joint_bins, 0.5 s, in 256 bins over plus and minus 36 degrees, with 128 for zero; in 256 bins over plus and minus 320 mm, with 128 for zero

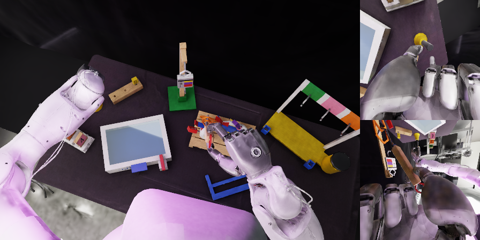R joints 35 -41 59 132 -118 19 -13, 385 9 360, 32 71 -62, -81 -13 -57, 16, tips -47 -81 193, -46 -107 194, -27 -77 97, -7 -80 91, 11 -88 81. L joints 66 -62 22 81 -124 44 -17, 500 471 127, -16 47 -87, 94 33 0, 35, tips -50 73 194, -49 116 194, -27 77 97, -6 80 92, 12 87 83. Camera 179 28 1032, 32 10 -94, 28 -96 0

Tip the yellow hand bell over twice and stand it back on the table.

130 127 133 129 131 130 126 0 128 128 128 128 128 128 128 128 128 128 128 128 128 128 128 128 128 128 128 128 128 128 97 128 128 128 128 128 128 128 128 128 128 128 128 128 128 128
